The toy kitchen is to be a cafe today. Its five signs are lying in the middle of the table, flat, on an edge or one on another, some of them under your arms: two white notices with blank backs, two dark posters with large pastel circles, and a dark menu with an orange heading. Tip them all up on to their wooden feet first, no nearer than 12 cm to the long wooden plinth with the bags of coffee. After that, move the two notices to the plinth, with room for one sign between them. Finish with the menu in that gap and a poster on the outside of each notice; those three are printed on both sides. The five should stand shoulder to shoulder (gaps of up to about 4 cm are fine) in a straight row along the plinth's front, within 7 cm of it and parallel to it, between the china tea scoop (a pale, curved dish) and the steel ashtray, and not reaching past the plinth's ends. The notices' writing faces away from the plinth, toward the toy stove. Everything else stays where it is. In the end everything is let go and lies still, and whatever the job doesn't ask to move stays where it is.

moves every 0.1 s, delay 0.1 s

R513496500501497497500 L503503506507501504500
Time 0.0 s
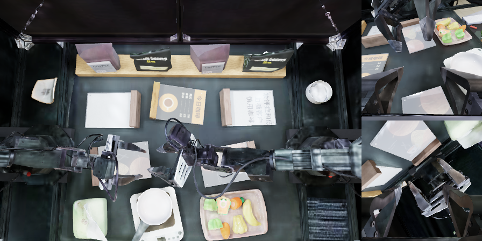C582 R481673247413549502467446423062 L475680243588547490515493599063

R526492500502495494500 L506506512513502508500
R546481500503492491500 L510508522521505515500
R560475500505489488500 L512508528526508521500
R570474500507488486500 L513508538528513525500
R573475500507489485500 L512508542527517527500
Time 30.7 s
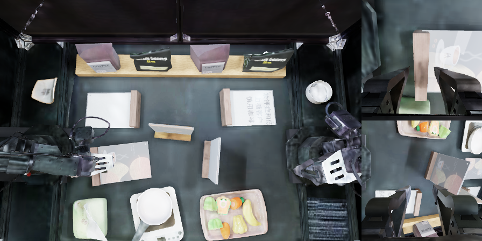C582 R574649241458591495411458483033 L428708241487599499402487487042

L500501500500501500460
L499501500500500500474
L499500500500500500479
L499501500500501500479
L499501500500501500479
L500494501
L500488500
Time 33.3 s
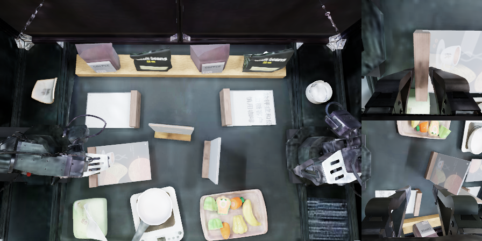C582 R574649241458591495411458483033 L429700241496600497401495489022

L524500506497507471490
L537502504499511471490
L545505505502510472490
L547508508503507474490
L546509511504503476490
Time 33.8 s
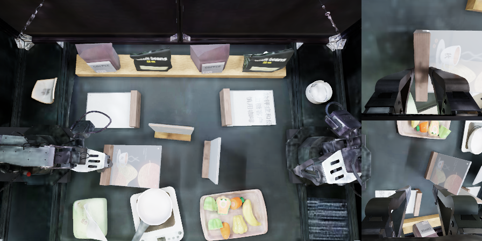C582 R574649241458591495411458483033 L444699243538592491408538503022

L545507513504500477490
L546504512505498477490
L542502512506495481490
L531501505503497486490
L532503498501498485490
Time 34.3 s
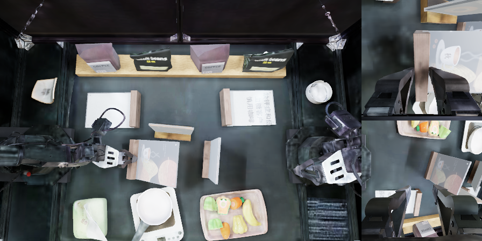C582 R574649241458591495411458483033 L464700247566575499425566506022

L538504494502497482490
L533510491499492483490
L523515490495488486490
L510518495496491491490
L502517499498495495490
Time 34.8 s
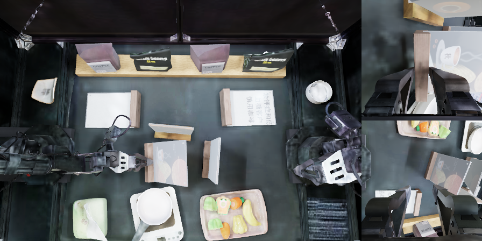C582 R574649241458591495411458483033 L477705244580560504440580497022

L496512502
L491509502
L487509501501501500506
L486509501
L487508501502501500508
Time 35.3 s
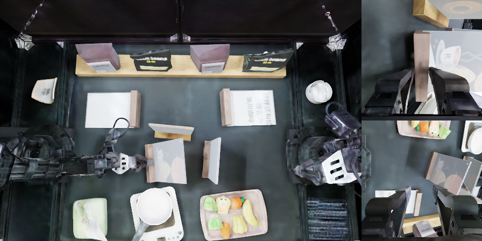C582 R574649241458591495411458483033 L476709244582557506444582493022

L486508501
L488508501
L489507501
L490506502
L490507502501500503500
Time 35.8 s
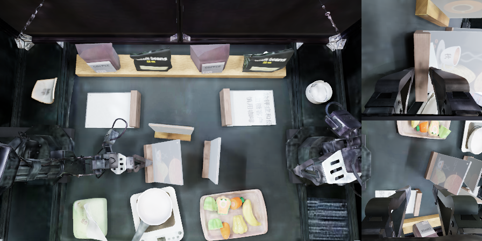C582 R574649241458591495411458483033 L475710243584555506446584494023

L490507502501500503500
L490507502501500503500
L491506502
L493505502
L496503502
L498502501
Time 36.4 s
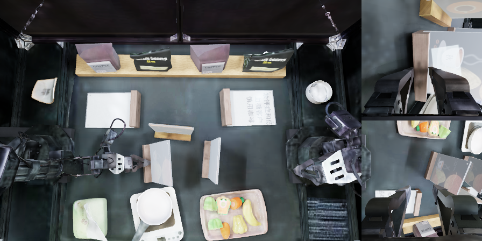C582 R574649241458591495411458483033 L473710243583556506445583494023

L498502501
L498502501
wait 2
R496505503504493499500 L497502500
R493508506507486498500 L494502500
R488516512512476496500 L493502500500500500514
R485522516515469494500 L492503500
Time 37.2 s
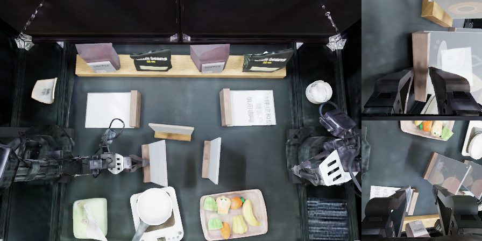C582 R572650242459591496414460468033 L472711244582557506443582495026

R484527519516464492500 L495500499499500499496
R484528521516461492500 L494501499499500500491
R483529523514460493505 L493500498
R483529525513460494505 L494498498
R483529527512459494506 L491498497
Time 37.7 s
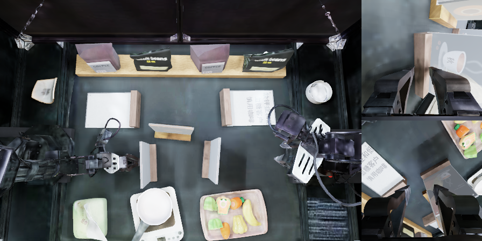C582 R565660252470595499449483415036 L468712244582558506443582495024

R484528527512458494500 L490497498
R484528527511457495505 L488497497500500498506
R485528527510456496500 L486496497499500498506
R485528529509456497505 L487494497499500499508
R485528529508456497500 L488492498499500499506
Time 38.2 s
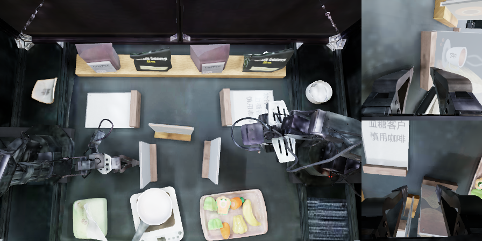C582 R557672265479598500519505402043 L462712243582557507443582495028

R485528530508455498500 L491486498
R485527530508455499500 L493481498499500499500
R483525532508454499500 L497473494496503500500
R483525532507454499500 L498469491493507502500
R483526532506455499500 L499465493493509504500
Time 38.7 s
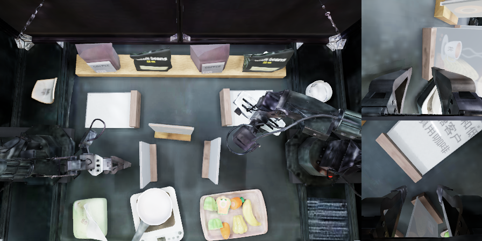C582 R550685279485599500582513445046 L456707241579561502439579495033

R483526532506456499500 L499463496495511505500
R485525526505467499500 L499459497498511505500
R489523519503476499500 L499457500503509505500
R494513510501488500500 L503465500503508502500
R498504505500496501500 L501460499500507503500
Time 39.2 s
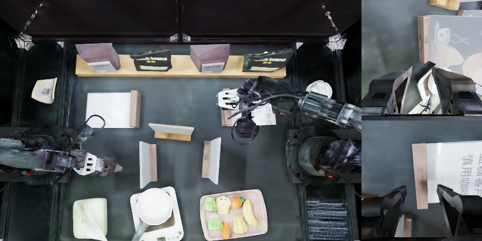C582 R543698291488599500599512499046 L450695239569571489428570503033

R499498501 L497452500498505506500
R500496500 L491440501501504507500
R500496500 L485436503505505508500
R501496500 L479432505507506508500
R500496500 L474429506508505508500
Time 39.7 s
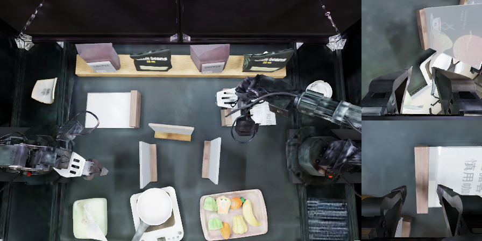C582 R543699292488599499599512502046 L442678238555582484419557513033

R500496500 L472429507508504507500
R501497499 L470430507507504507500
R500498500 L475440506506503504500
L481450506504502502500
L492466503
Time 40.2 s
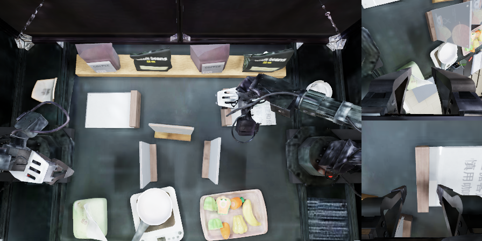C582 R543698292487599500599513501046 L427655241540591489412541525033

L501478502
L506485502500498496500
L507487502500498496500
L508487502500498496500
L506491501500499497500
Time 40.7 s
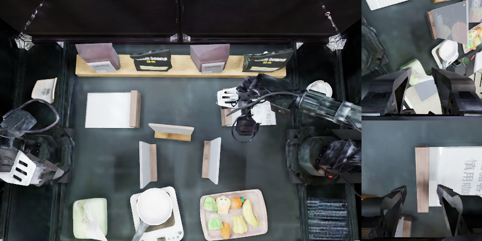C582 R543698292487599500599513501046 L425649241539592489413540527033

L504495501
L503498501
L502499501
hold
hold
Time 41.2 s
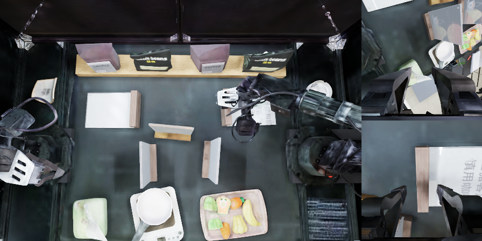C582 R543698292487599500599513501046 L426648242541591490413542526033

hold
R499510500
R498521500
R499528499
R499528498
R499522497
R500517496
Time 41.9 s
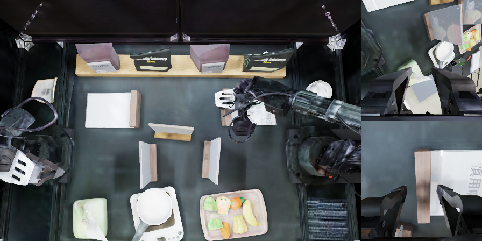C582 R542705293486599500599514501046 L427648242541591490413542526033

R501511496500499499494
R501508496500499499494
R501506496
R501505495
R502505495
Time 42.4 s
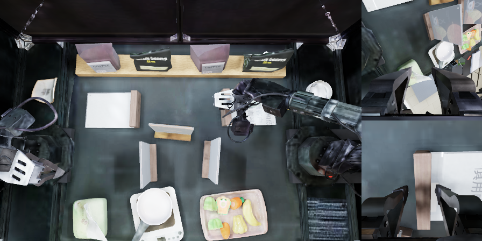C582 R541707293486599501599514501041 L427648242541591490413542526033

R502505496
R501504497499499499460
R501502498499500499460
R500501499500500499475
R500501499500500500478
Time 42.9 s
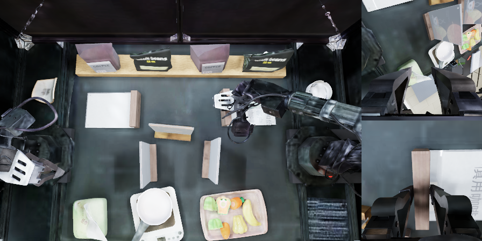C582 R542708292487599500599513501023 L427648242541591490413542526033

R500501499500500500478
R500501499500500499478
R500494499
R500487499
R499480500
R497474503
R495478505501501503490
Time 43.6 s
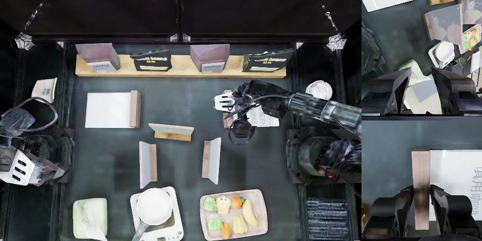C582 R543707290490600499600510502023 L427648242541591490413542526033

R495484505502501504490
R495488506502501504490
R495489506502501503490
R495490505501500503490
R495490506502501503490
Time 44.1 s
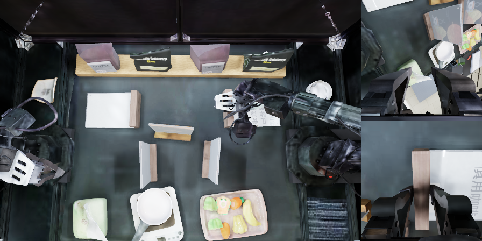C582 R543704290490599499599510502023 L427648242541591490413542526033

R496492505
R498495504
R499497503
R500499502
hold
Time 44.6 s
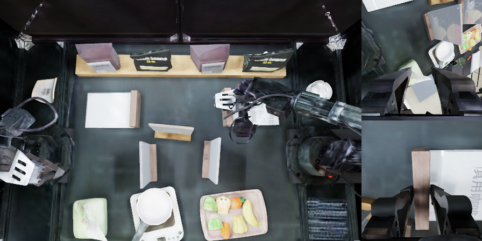C582 R542702291488599500599512502023 L427648242541591490413542526033

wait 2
R499496498502495496490
R499493494505490491490
R506492488509484483490
R513493483512480477490
R531496481512481472490
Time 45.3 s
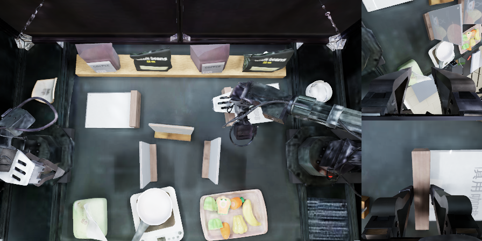C582 R543699290499600507599500513023 L427648242541591490413542526033

R545500481511483469490
R546505481513479468490
R543509480514474469490
R531513479514468472490
R523516479514465473490
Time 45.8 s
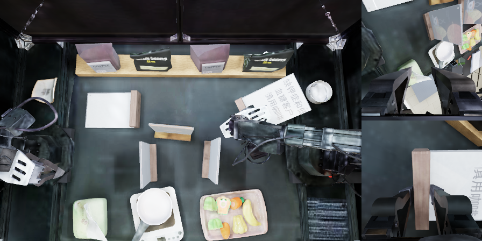C582 R558699281533589532582457537023 L427648242541591490413542526033

R521516483514463473490
R522515485514462474490
R520511495516468475490
R518508503518473477490
R513510505514483484490
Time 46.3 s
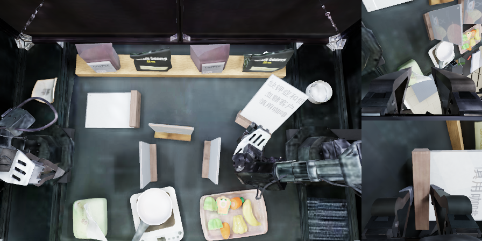C582 R564704274534567566538426555023 L427648242541591490413542526033

R509514503508491490490
R506513499504496493490
R505511496502497494490
R503509494502497495505
R502509493502497496500
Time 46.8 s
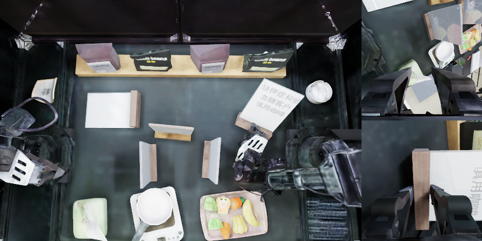C582 R565709274533559574527419552023 L427648242541591490413542526033

R501508493501498496507
R501509493501498496500
R502508494500498497500
R503507495500498497500
R504506496500498497500
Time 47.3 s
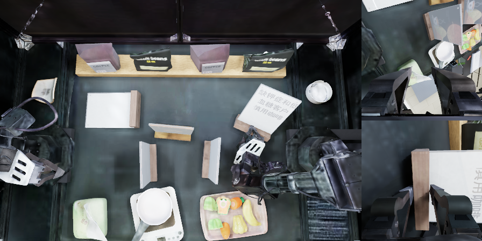C582 R564710272533557576526418550023 L427648242541591490413542526033

R504506496499498497500
R504506497499498497500
R504506497499498497500
R504506497499498497500
R504505498499499497500
